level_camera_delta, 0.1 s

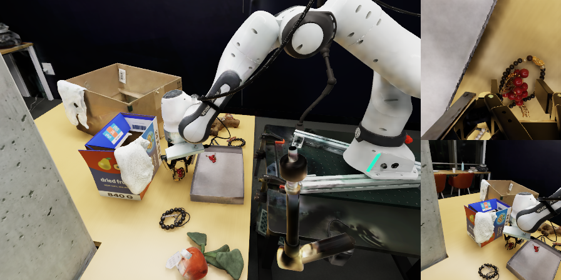R -125 663 729, 0 100 0, -93 0 -36, 48. Camera 683, 0 57 82, 100 0 0

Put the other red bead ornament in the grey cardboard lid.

R502498500500500500501
